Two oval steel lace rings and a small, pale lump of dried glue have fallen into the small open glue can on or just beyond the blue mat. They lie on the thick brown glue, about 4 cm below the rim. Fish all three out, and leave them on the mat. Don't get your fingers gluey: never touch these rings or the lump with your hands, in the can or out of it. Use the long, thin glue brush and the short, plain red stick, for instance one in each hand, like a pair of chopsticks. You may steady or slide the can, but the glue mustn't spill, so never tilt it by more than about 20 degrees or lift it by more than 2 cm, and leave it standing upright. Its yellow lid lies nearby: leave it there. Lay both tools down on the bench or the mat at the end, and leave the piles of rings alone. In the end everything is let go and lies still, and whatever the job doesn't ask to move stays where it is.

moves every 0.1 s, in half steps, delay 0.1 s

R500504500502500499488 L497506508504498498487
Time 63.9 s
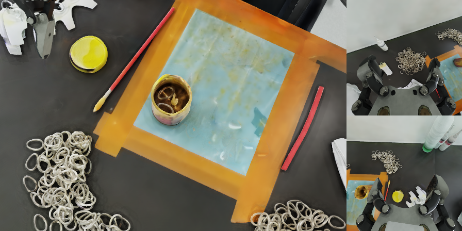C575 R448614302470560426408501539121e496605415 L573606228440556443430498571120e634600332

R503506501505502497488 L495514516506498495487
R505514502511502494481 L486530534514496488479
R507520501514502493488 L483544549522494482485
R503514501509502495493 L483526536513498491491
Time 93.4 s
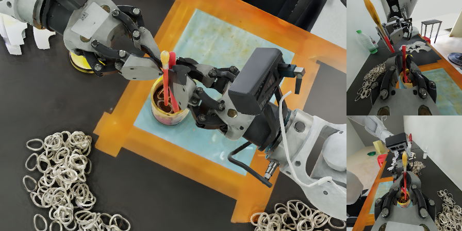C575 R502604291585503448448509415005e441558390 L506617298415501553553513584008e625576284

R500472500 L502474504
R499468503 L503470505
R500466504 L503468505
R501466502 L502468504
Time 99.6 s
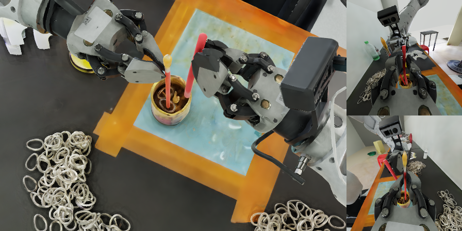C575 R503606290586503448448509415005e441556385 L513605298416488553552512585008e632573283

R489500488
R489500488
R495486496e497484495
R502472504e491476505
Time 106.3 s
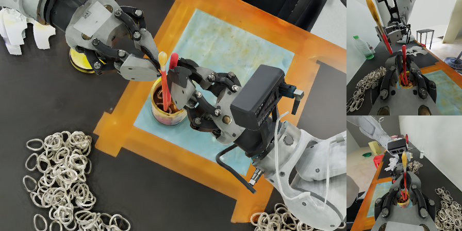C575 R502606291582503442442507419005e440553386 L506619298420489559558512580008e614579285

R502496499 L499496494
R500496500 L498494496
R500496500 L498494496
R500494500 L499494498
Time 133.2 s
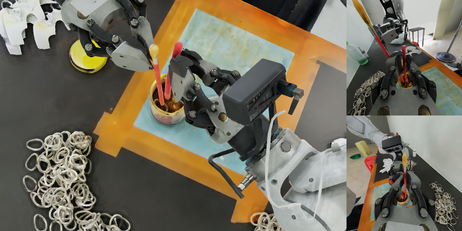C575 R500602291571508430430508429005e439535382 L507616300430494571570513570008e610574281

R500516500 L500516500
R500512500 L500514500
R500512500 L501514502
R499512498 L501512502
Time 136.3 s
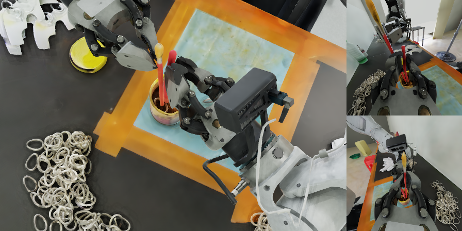C575 R501604292571508430430508429005e439536382 L506617299430494572571513570008e606571280

R501476502 L504474500
R503470501 L505468502
R503466501 L505466502
R500468500e494490528 L503468501e514474484
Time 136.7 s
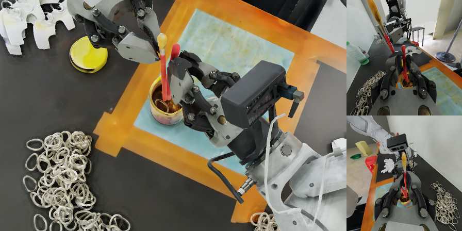C575 R502598293571508430430508429005e438533386 L507610299430494571570513570008e610568277

R500472500e495494525 L501470502e508474485
R499476498 L503480501
R499480498 L503484501
R499488498 L501490502
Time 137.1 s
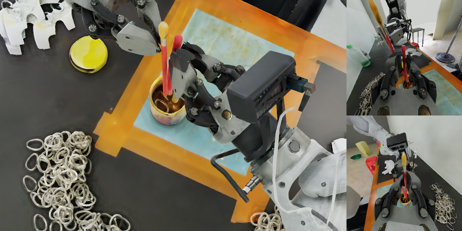C575 R502594293571508430430508429005e438532388 L507607299430494571570514570008e611565276

R499494498 L500494500
L500496500
L500496500
R497494499 Le495486494
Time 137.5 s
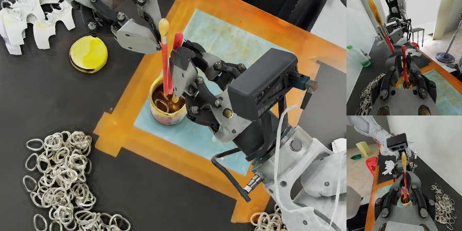C575 R502593293571508430430508429005e438531389 L507606299430494572570514570008e612564275

R497490499 Le494484492
R500492500
L501498502
L501496502
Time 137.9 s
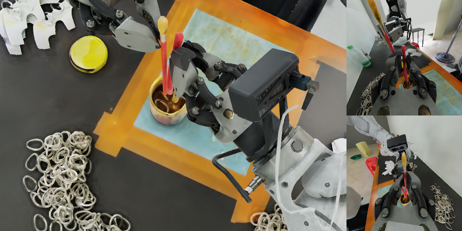C575 R502592293571508430430508429005e438531390 L507606299430494572570514570008e611563275

hold
hold
hold
hold
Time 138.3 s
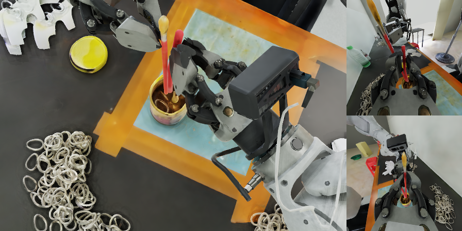C575 R502592293571508430430508429005e438531390 L507605299430494572571513570008e612563274

hold
hold
hold
R496500497 L503498501
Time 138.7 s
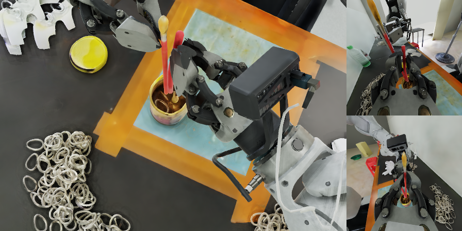C575 R502592293571508430430508429005e438531389 L507605299430494572570513570007e612563274

R495500494 L505498504
R494500492 L506500508
R495498491 L507502510
R497498495 L505502506
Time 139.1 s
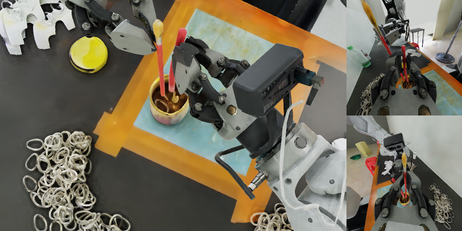C575 R500592292571508430429508430005e438531389 L508605300430494571570514570007e613562274

L502502504
L501504502
L502504504
L502504504
L501504502
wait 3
R502500499 L496502500
R501502497 L493502499
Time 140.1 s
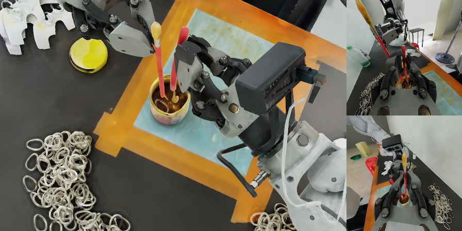C575 R500592291571508430430508429005e438531388 L508605300430494571570513570007e613563274

R498512496502498499496 L494510501498498501493
R497520495 L496518500
R498534496 L496534500
R500540500 L497540499
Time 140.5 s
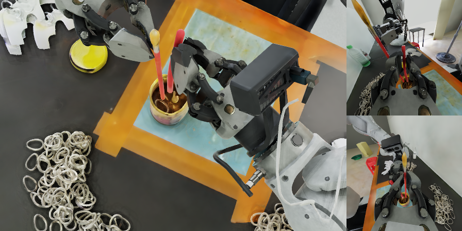C575 R500595291572508431430509429005e438533386 L507608300430494571570514570007e611564275

R501532502 L500532500
R500526500 L500526500
R500524500 L499524498
R500524500 L500524500
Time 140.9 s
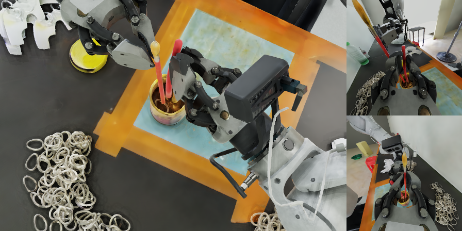C575 R500601291572508431430509429005e439536383 L507614300430494571570514570007e608567277

R500518500 L500518500
R500514500 L498514501
R500514500 L497514499
R500510500e500512504 L499510498
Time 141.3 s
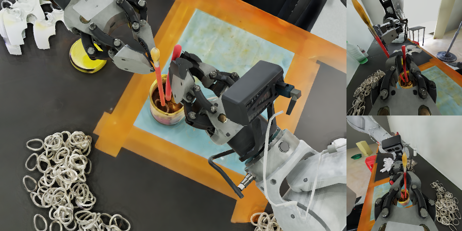C575 R500604291572508431430509429005e439538382 L507618300430494571570514570007e606569278

R499510498e498512505 L500508500
R497510499 L500508500
R498512501 L500510500
R500510500 L500510500
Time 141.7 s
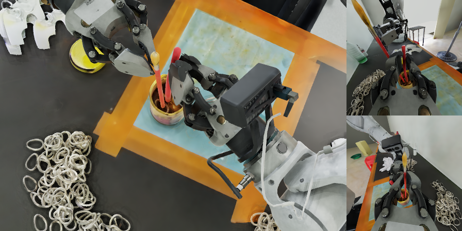C575 R500606291572508431430509429005e439540382 L507619300430494571570514570007e605570279

R500506500 L500506500
hold
hold
hold
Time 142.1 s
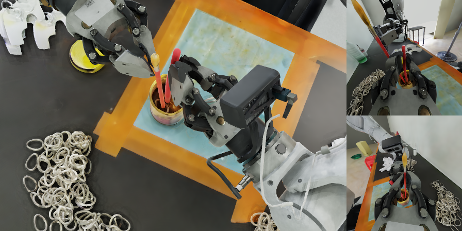C575 R500606291572508431430509429005e439540382 L507620300430494571570514570007e605570279

R499500503 L502500499
R499498503 L502498499
R500498504 L498498496
R503498505 L496498493
R505500506 L493498490
R506500508 L493500490
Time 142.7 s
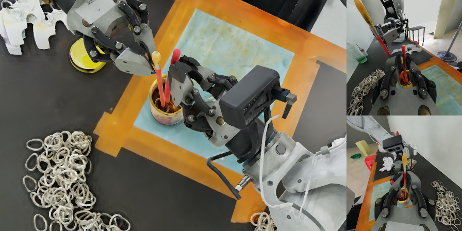C575 R500606291572508431430508429005e439540382 L507619300430494571570514570007e604570279

R505500506 L494500492
R502502504 L497502495
R502504504 L500502496
R501504502 L500504496
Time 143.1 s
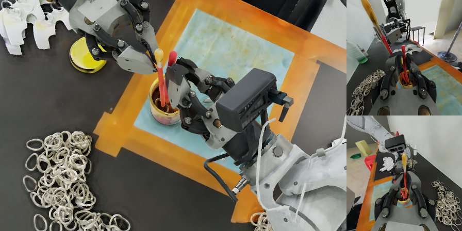C575 R501606292572508431430508429005e439540383 L506619299430494571570514570007e603570280

L500502496
R501502502
R502500504
L501500497
hold
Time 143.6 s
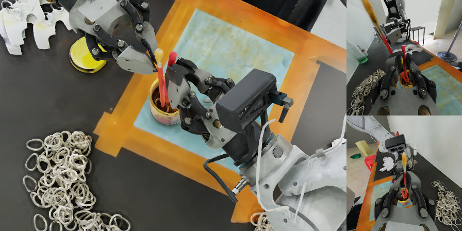C575 R501606292572508431430509429005e439540383 L506619299430494571570514570007e603570280

R501498502
L499498498
hold
R502496499
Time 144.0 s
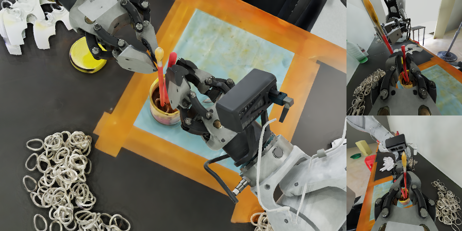C575 R501606292572508431430509429005e439540383 L506619299430494571570514570007e603570279

R502496499 L500496500
R500496500 L500494500
R500496500 L500494500
R500492500 L500490500
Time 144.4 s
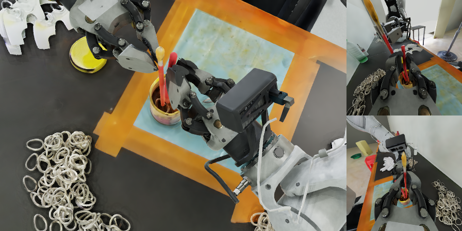C575 R501606292572508431430509429005e439539383 L506619299430495571570514570007e604570279

R500490500 L498488501
R498486501 L497480499
R497484499 L496474502
R497480499 L498468501
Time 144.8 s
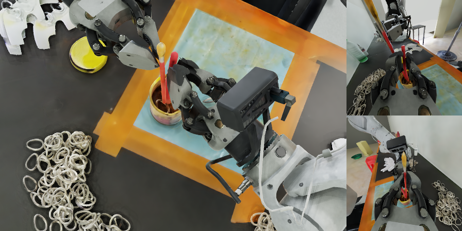C575 R501603293572508431431509429005e438538385 L507618299429496571570514570007e605568278

R500476500 L499466503
R500470500 L499460503
R500466500 L500456504
R498468501 L499458503
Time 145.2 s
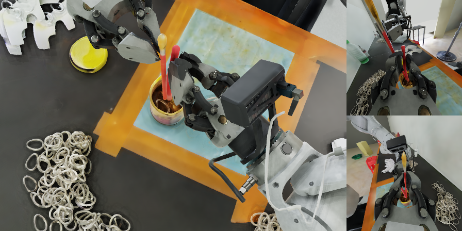C575 R502598293572508431431509429005e438536387 L507613299429496571570514570007e609566276

R497472499e495494525 L499462503
R497478499e496498522 L496468502
R497480499 L496472502
R499488498 L497478504
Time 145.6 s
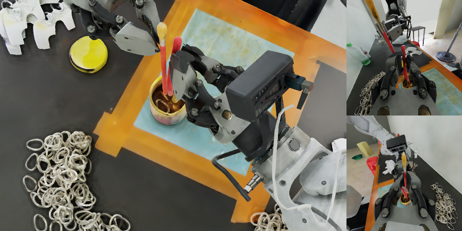C575 R501594293572508431430509429005e437534391 L507608299429496571570514570007e611564275

R498494496 L498482501
R498498496 L496486502
R498498496 L496486502
R498494496 L496486502
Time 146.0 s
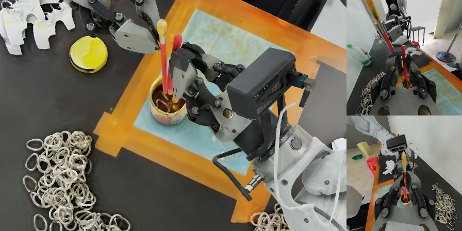C575 R501594293572508431430509429005e437534391 L507608299429496571570514570007e612563275

R499488498 L498488501
R499490498 L498488501
R499494498 L499490503
L498492501
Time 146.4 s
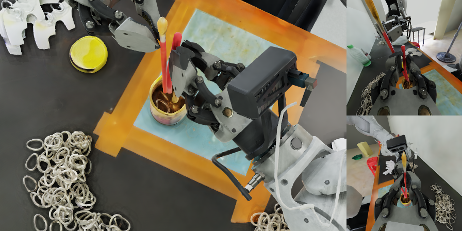C575 R501592293572508431430509429005e437533392 L507606299430495571570514570007e612563274

L500494500
L500496500e499488494
Le497490495
hold
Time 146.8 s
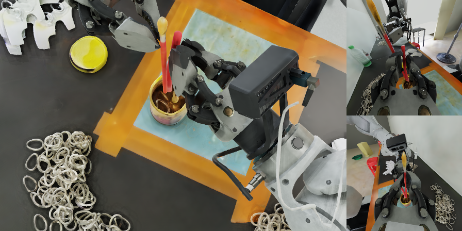C575 R501592293572508431430509429005e437533392 L507605299429494571569514571007e612562274

hold
hold
hold
hold
hold
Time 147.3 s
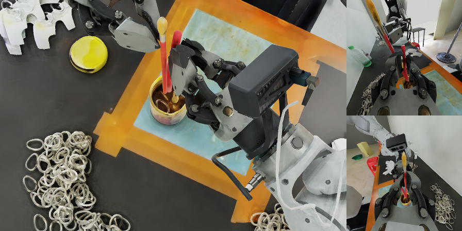C575 R501592293572508431430509429005e437533392 L507605299430494571570514570007e611562274

hold
hold
R496500497 L502498504
R495500494 L505498504
R494500492 L507500505
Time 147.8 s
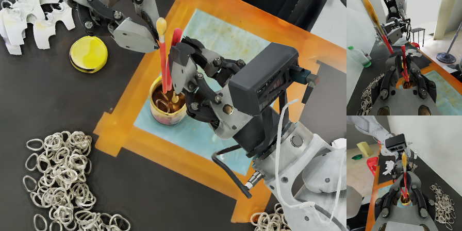C575 R501592292572508431430509429005e437533392 L507605300430494571570514570007e612562274

R495500494 L508502503
L505502502
L504504500
L502504499
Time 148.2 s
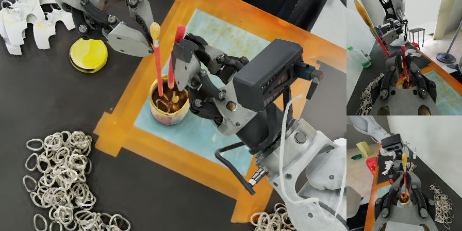C575 R500592292572508431430509429005e437533391 L508605300430494571570515570007e613561274

L502504499
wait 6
L501500502498494501493
L501500502498490501493
L500496509499482503493
L499496512499474503493
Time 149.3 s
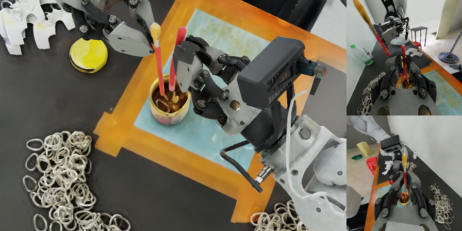C575 R500592292572508431430509429005e437533391 L507606300424495565563516576007e618562274

L503494519500470504493
L504494521498468505493
L502494521500468504493
L502494521500468504493
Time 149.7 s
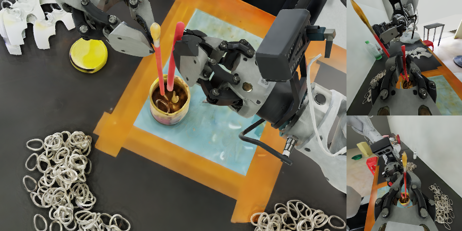C575 R500592292572508431430509429005e437533391 L507606302411495545543519588007e628563277

L499494521500466504494
L499496521500466504494
L499506521500468504494e525536530
L500518518500470504494e516542535
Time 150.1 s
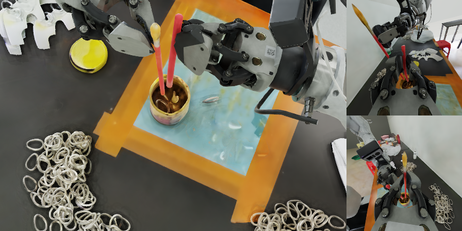C575 R500592292572508431430509429005e437533391 L507607305403493521519523596007e634568281

L500536513502476504494
L497544513501486502494
L498532505500492500494
L499528503
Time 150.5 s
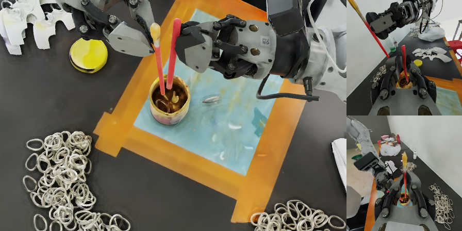C575 R500592292572508431430509429005e437533391 L507614306401492508506523597007e634574286

L499526503
L499524503
L499516503
L497512504
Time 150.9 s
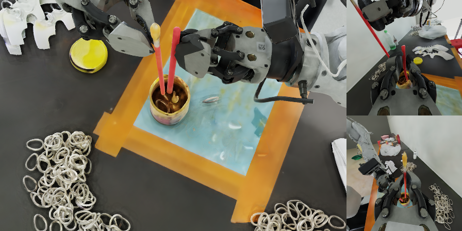C575 R500592292572508431430509429005e437533391 L507619306401492508506523597007e633576287

L497508504
L499504503
L499500503501502502540
L499500503501500502540
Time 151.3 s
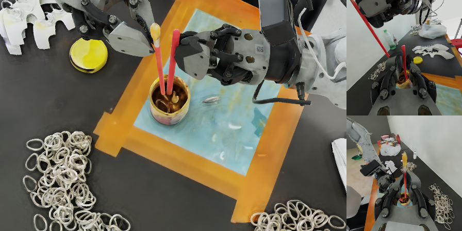C575 R500592292572508431430509429005e437533391 L507620306401491508506523597015e632577287

L498500501500500500531
L498498501500500500512
L498496501
L498496501
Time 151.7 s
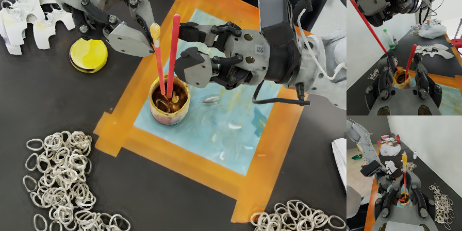C575 R500592292572508431430509429005e437533391 L507620307401492508506522597046e632577287

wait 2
L494500501500498496500
L489500501502498490500
L488498502503498489500
L488500499503498487500
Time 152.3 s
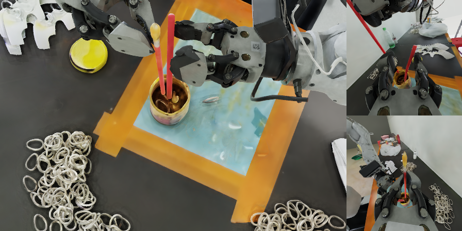C575 R500592292572508431430509429005e437533391 L505620307400497507506521598046e632577287

L488502499501496488500
L493500499501498493500e505500502
hold
hold
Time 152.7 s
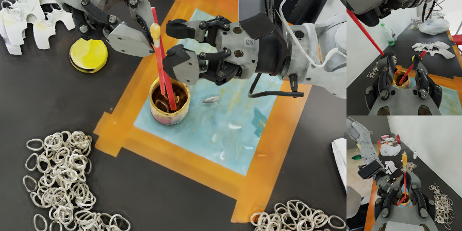C575 R500592292572508431430509429005e437533391 L503620307400502506506520598046e632576286

L504504498499500498460
L504504498499500498460
L502502499500500500467
L501500502500500500486
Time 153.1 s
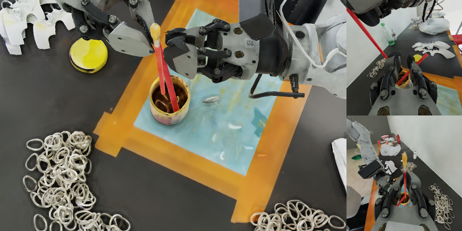C575 R500592292572508431430509429005e437533391 L503620307400502505506520598000e632576286

hold
hold
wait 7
L501500502496500497500
L500500504493500495500
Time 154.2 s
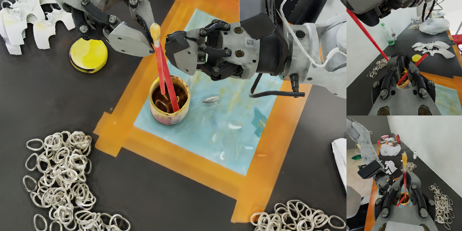C575 R500592292572508431430509429005e437533391 L503621307400503505506521598000e632576286

L500500513482502491514
L501500520472504485514
L503502523468504483525
L502504521468504483516
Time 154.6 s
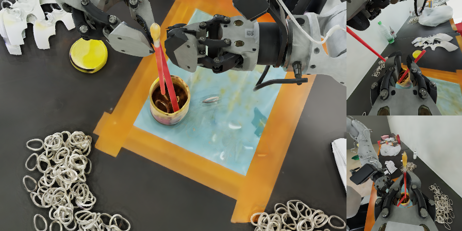C575 R500592292572508431430509429005e437533391 L504622310401516505511540591022e631573283

L503510523468506483524
L501512524467506483516
L500514527467504483512
L499512525471504483500e484500495
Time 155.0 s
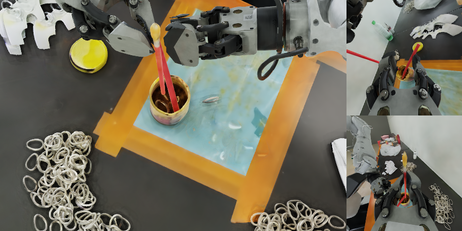C575 R500592292572508431430509429005e437533391 L505625314404528502519556580042e629571281

L500506518481504490500e490502498
L498506510482504491500
L500512509478504489500
L499508507481504490500
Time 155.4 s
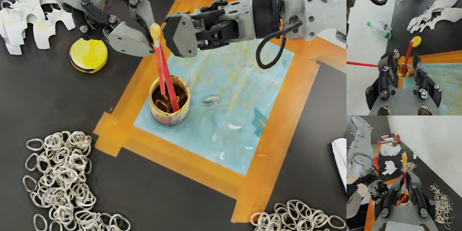C575 R500592292572508431430509429005e437533391 L505628316407537500526566570043e626570280

L499508507481502490500
L499510503479502490500
L498506505485504492500
L498504501491502496500
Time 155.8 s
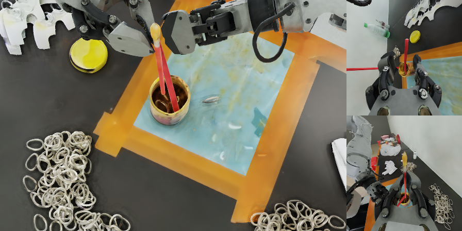C575 R500592292572508431430509429005e437533391 L506630316410543496532572561043e623570279

L496502502495502498500
hold
hold
hold
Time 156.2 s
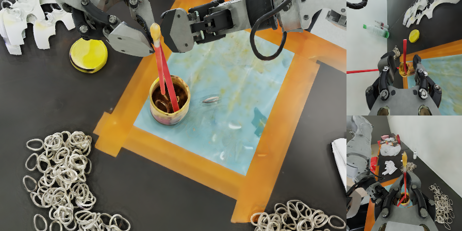C575 R500592292572508431430509429005e437533391 L505630317410544496533573559043e621570279

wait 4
L493504499
L486506498
L472514499
L461520498
L468518499
